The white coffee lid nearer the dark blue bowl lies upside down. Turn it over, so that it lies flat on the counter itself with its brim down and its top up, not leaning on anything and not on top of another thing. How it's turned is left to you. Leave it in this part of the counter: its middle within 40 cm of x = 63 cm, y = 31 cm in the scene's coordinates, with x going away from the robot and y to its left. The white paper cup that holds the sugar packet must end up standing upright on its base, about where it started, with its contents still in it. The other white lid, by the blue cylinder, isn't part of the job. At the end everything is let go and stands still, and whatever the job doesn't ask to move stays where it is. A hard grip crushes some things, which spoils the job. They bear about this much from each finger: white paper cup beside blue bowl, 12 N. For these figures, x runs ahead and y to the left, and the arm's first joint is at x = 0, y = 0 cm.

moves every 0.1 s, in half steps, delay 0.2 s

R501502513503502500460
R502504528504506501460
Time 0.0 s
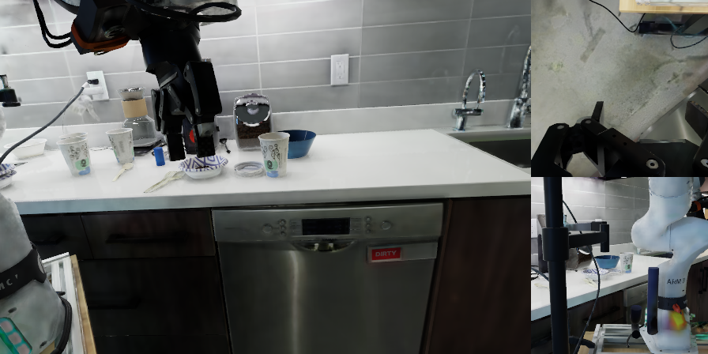C521 R473529345508596475438525575089e355441327

R503508564512514501460
R507512596516520502460
R514514631522526501461
R520514653525530503470
R522516667526534504479
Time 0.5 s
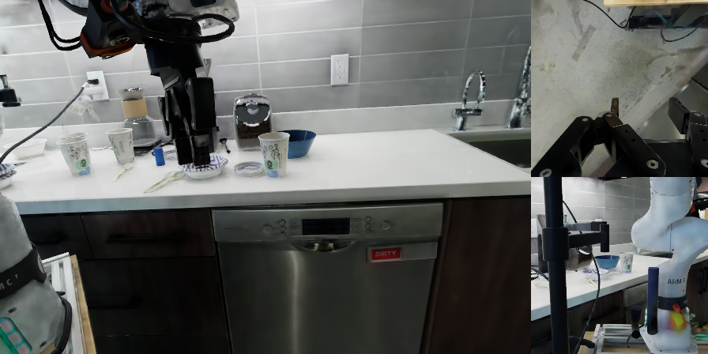C521 R472530351507598479442521579059e357440327

R525518674528536506488
R528522676530538507500
R528524676530538507500
R528528676530538507500
R527528678528538506500
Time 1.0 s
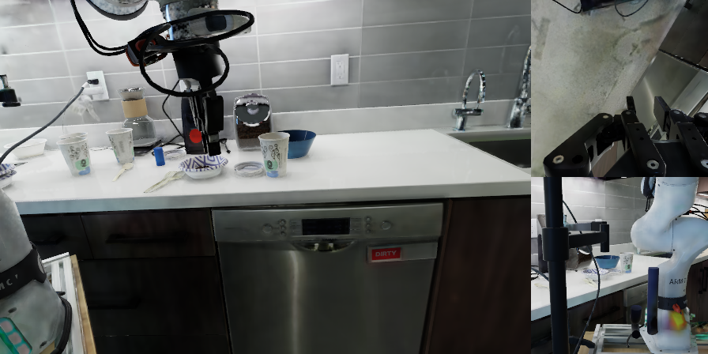C521 R473534381503600497459504591028e368435330

R526532679528538506500
R526534679530538507500
R526540679531538505500
R527544678531538505500
R526550675530538507500
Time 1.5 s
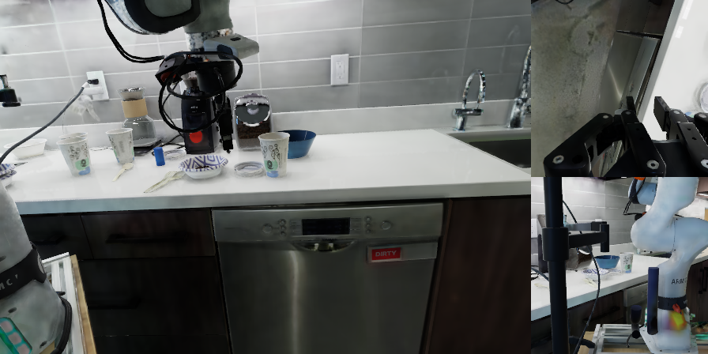C521 R476540416502598518483482597028e385430340

R526556672530538507500
R528562659528536506500
R528568649525534506500
R525572622522528504500
R525572602519524504500
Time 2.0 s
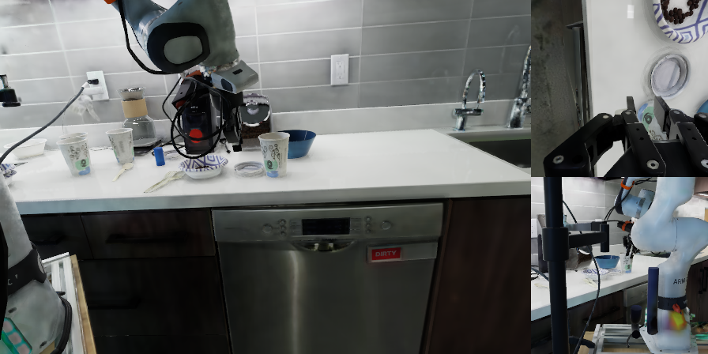C521 R478548443506594535504465594028e399430353

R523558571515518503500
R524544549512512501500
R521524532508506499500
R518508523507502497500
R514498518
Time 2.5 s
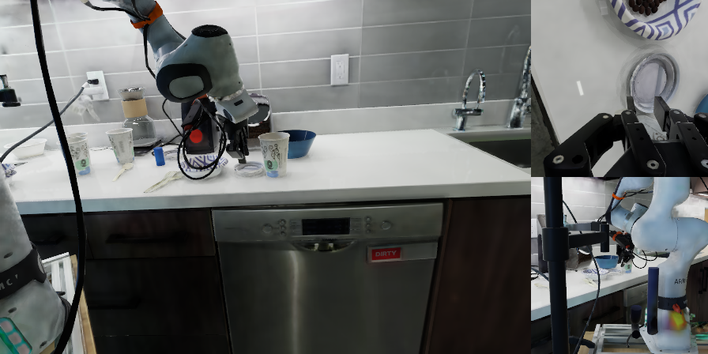C521 R479561459509590544519456587028e411434367

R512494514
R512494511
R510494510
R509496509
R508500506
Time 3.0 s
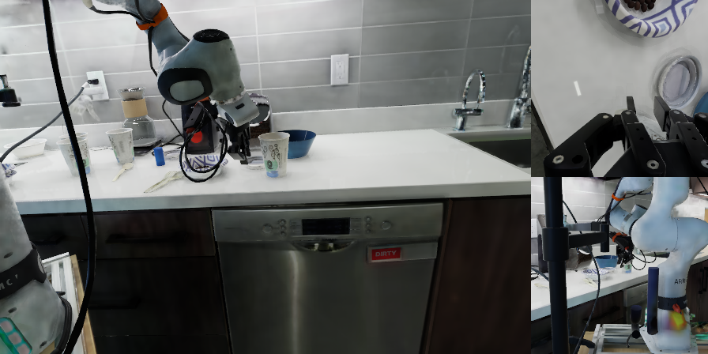C521 R480562461510589545520454586028e412435369

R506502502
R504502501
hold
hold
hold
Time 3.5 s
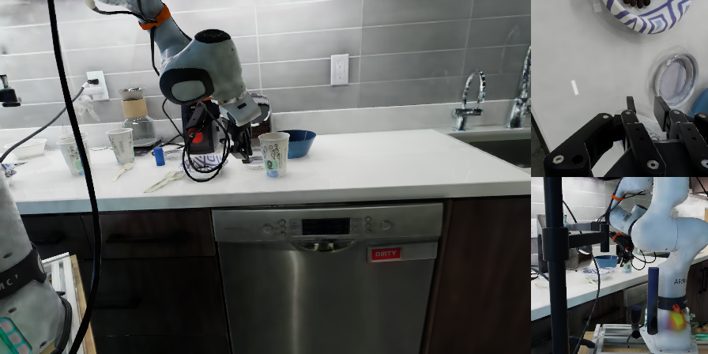C521 R481562462510588546520453586028e413436369

hold
R496502512500506500500
R493504527500512500500
R492508546499520502500
R490512562499526502500
R494516563499526502500
R500518554499524502500
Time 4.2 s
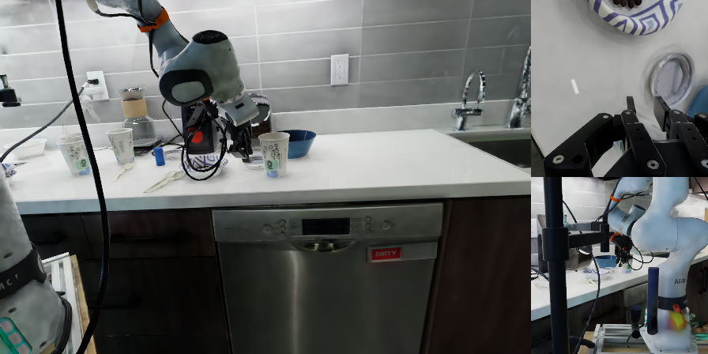C521 R481562464512588546523452585028e413436370

R505514534497518500500
R510508517497512500500
R508504506498508499500
R506500502
hold
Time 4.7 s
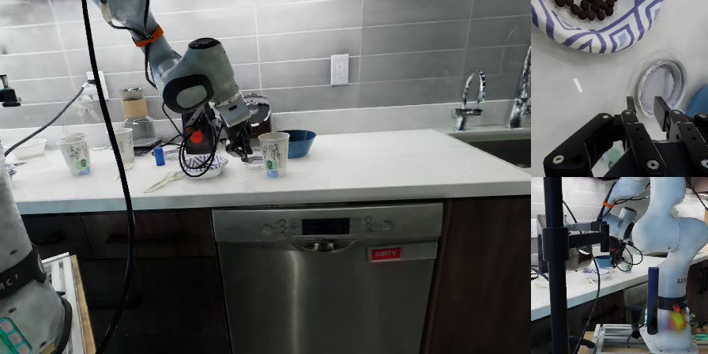C521 R480565473517588544533453582028e415439377

hold
hold
hold
hold
hold
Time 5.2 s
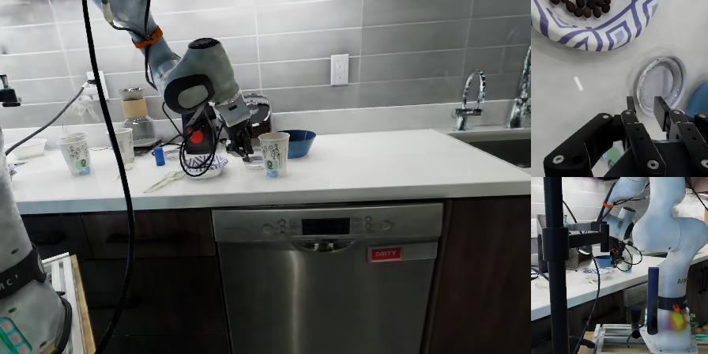C521 R481565473518588543534453581028e414439377

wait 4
R499504504
R500508507
R501508508
R502510511
R502512514
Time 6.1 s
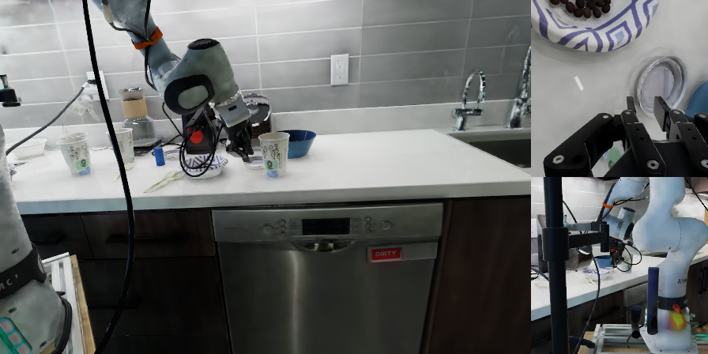C521 R481565473519588543534453581028e414439378

R502510514
R502512514
R500500500
R500500500
hold
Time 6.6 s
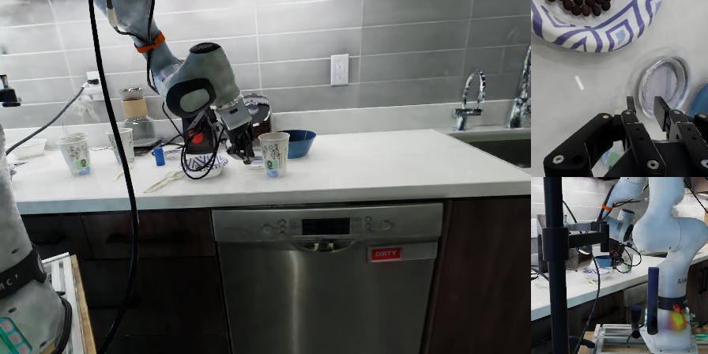C521 R482567474519589542534454582028e415440380

hold
R499500504
R499504509
R499508514
R501510513
R502512514
R505514514
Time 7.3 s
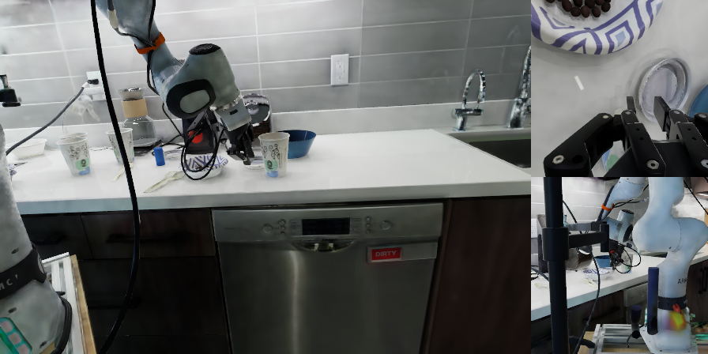C521 R481568475519589542534454582028e416441380

R507516515
R507518515
R507518515
R506516512
R505514511
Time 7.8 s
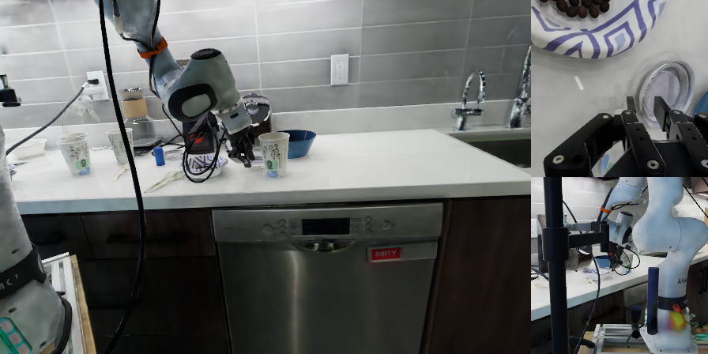C521 R482571476519589542534454582028e417443382

R506514509
R506512509
R506512509
R506512509
R506514509
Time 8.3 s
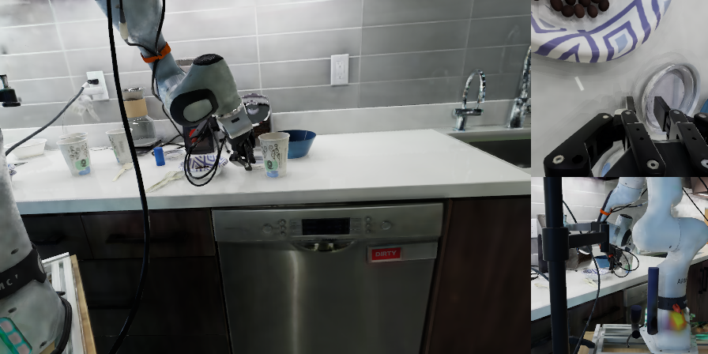C521 R482573478519589542535454581028e419444384

R505514506
R500500500500500500500
R500500500
hold
hold
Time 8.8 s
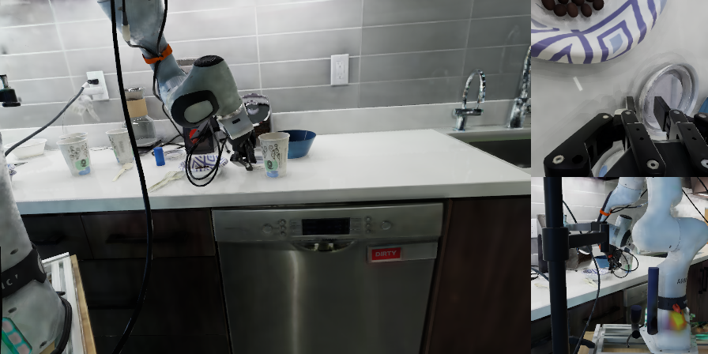C521 R482574479520588543535453581028e420445385

R500504500500498503487
R498508499500496503487
R498510499500496503490
R500508500
R502504501500498503485
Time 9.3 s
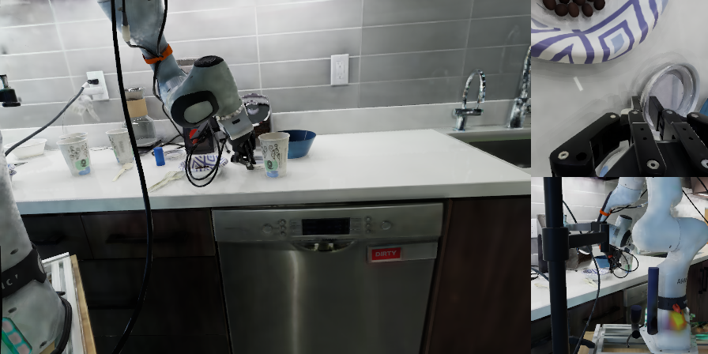C521 R482574478519588543535453581016e420445385

R502504501500498503485
R502504501500498503487
R502504501500498503490
R500504500499498502490
R499504502499498502490
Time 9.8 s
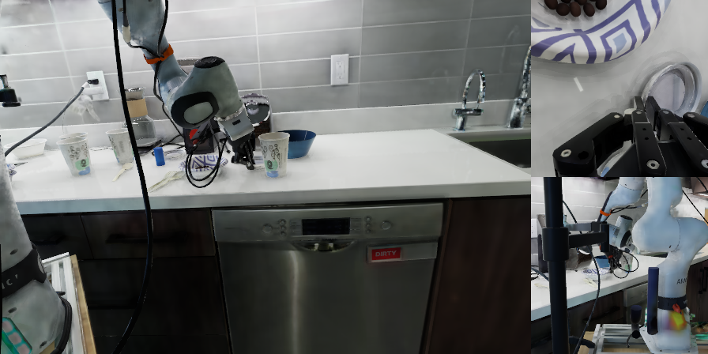C521 R482574478519588543535453581010e420445385

R497504500
R497504500
R496504499
R497504498
R497504498
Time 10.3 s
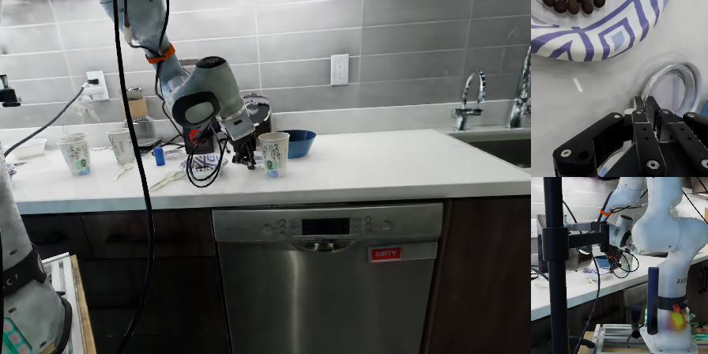C521 R483574479519588543535453581010e421445385

R497504498
R497504498
R497504498
R497504498
R497504498
R497504498
R497504498
R485482487
R473460473
R449424451503502502490
R431390428508508503490
R423368415517518507490
R421358408523526512490
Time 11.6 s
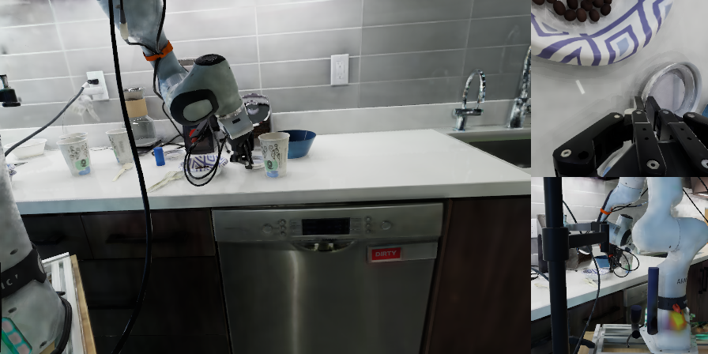C521 R480572477517589543535454582010e418443382

R428370408532536521490
R443384409538544525490
R459404416546554536490
R470418422550562544490
R482432433555568557491
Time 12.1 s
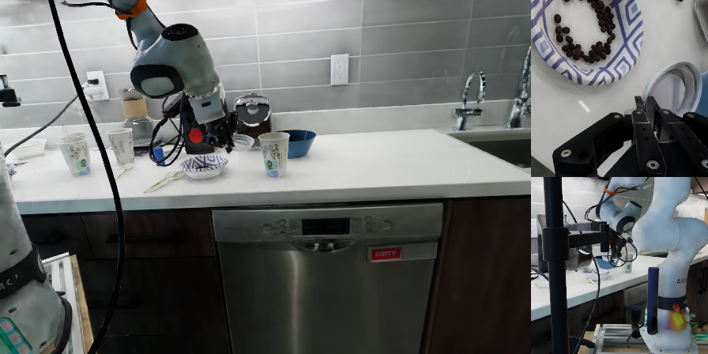C521 R469555467515584553555449566010e405433366

R493442438558570567491
R502456442560572578491
R508466444560572588491
R512480449559572599491
R511488454559570607491
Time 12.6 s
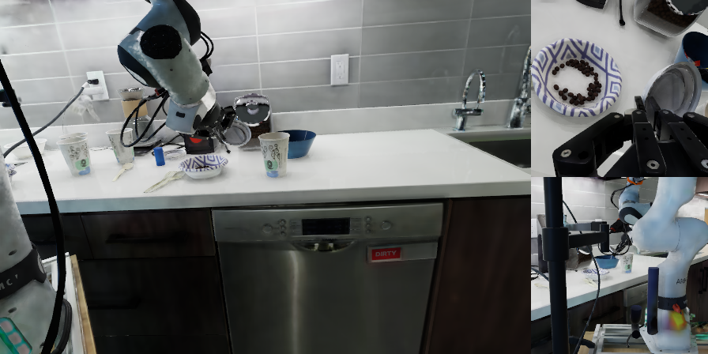C521 R465545459511563577594469512010e397430353

R514500461558566614491
R515508466557560618491
R517522473557552626490
R521536478556544630490
R523546485555534629491
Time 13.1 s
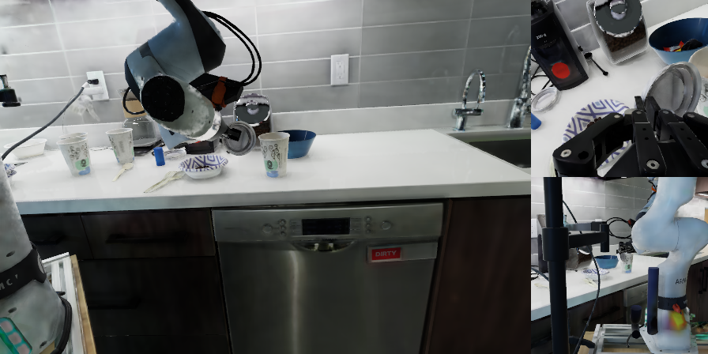C521 R468542456512535593588539474010e401430351

R524554490552526626491
R521556495545516614491
R522556501539510603491
R521550505528504580491
R519546509520500561491
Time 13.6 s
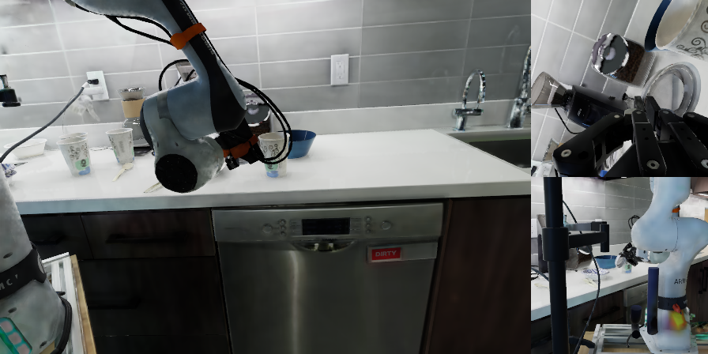C521 R472545455514509599537592486010e414434360

R511536508511498540491
R507526507504498525491
R500518503500498517491
R497510500498498513491
R493506500499498512491
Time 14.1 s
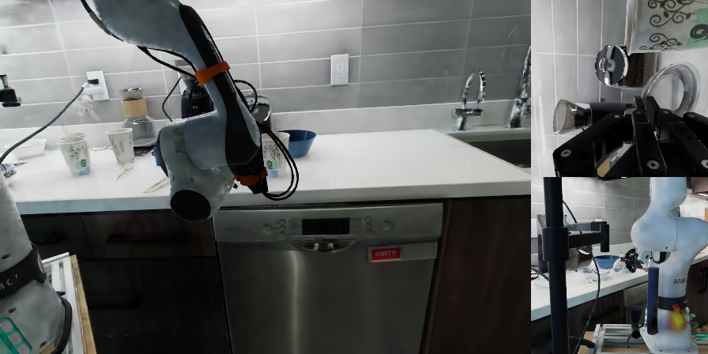C521 R476552456514499599505600500010e426441370

R491506499497498510491
R491508499497498510491
R492508497499498509491
R494508495498498506491
R494506495
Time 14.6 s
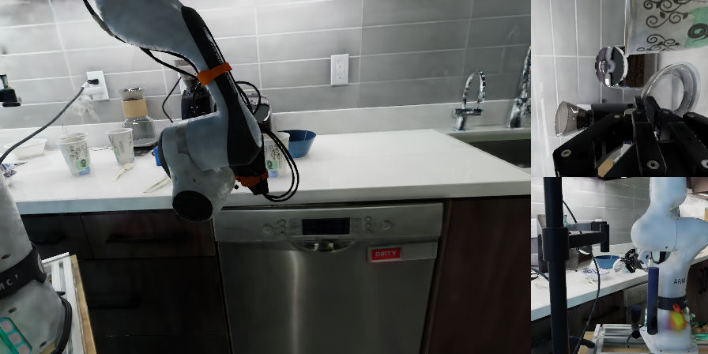C521 R477552456514499599502600501010e427441370

R494506495
R492502497
R494500498
R497500498
hold
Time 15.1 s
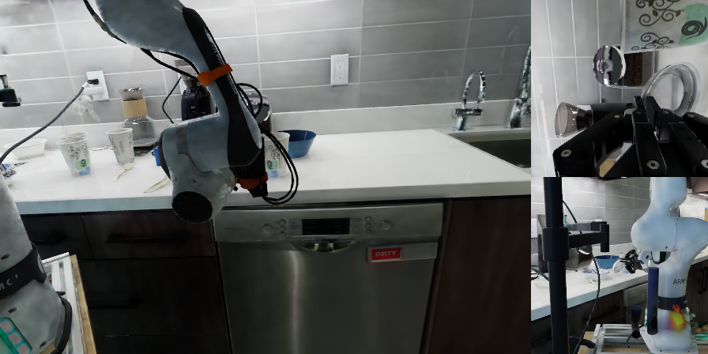C521 R476553456514500599500600501010e427442370

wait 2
R498504499
R498510499
R500516500
R500522500
R500520493493500500514
R499514484488500499513
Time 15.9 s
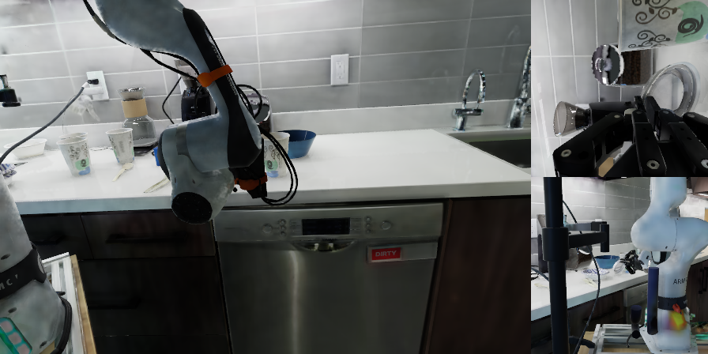C521 R476554456513500599499600500010e428442370

R499508474476500500529
R497498463467500501520
R498488469460502503531
R496482478456502505526
R490486493456500505533
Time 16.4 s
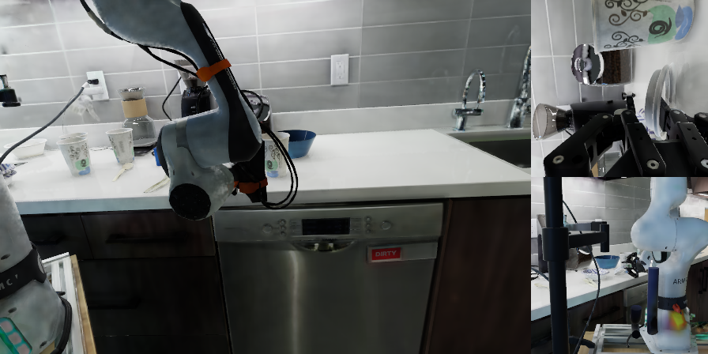C521 R476560452513515598498599485033e425440368

R484492508455500507525
R486502519455500507531
R492508529454498506522
R498516530455498507517
R502524528458500507509
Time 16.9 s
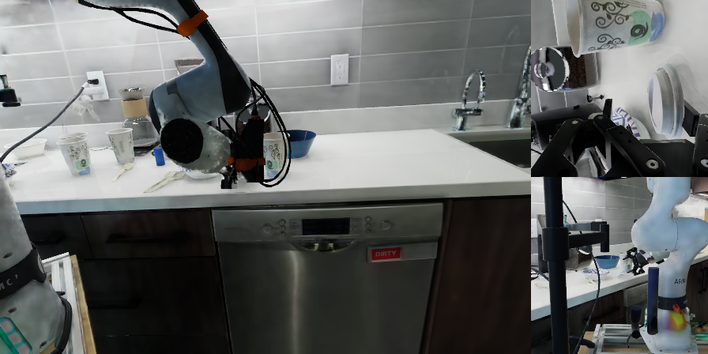C521 R476561449513542590494591459072e413434361

R503520517466500505500
R502514504472500504500
R499502487483500503500
R496488475493502503500
R491462464
